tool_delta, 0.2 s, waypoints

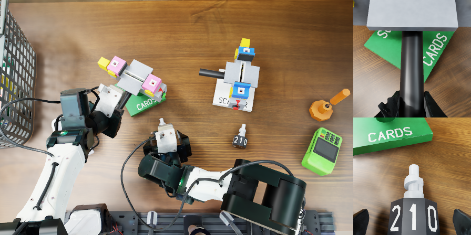R -47 885 218, -19 57 80, 97 -1 24, 83. L -181 811 280, 32 76 57, 87 0 -49, 20. Camera 906, -1 95 30, 100 1 0

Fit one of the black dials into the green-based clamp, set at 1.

R500500500500500500459 L500500500500500500494
